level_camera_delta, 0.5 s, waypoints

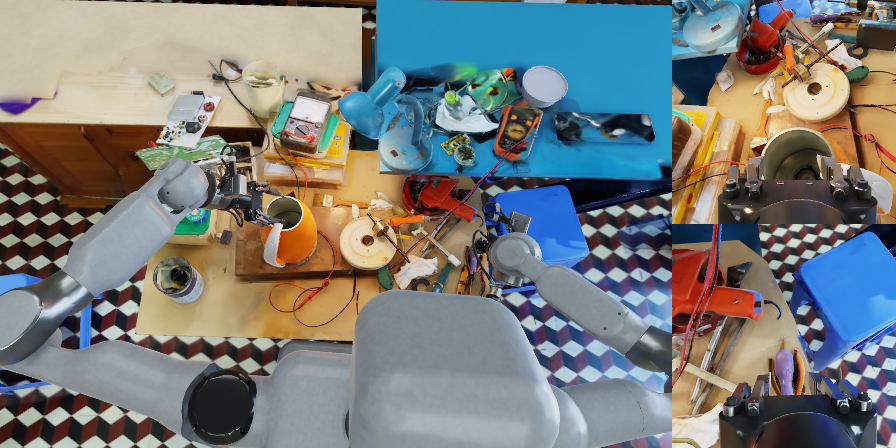R 415 1140 387, 12 93 35, 94 0 -33, 40. L -119 1020 450, 56 80 19, 4 20 -98, 59. Camera 1258, 1 93 37, 100 -2 0

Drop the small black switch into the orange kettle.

R500500500500500500501 L501499500500500500501
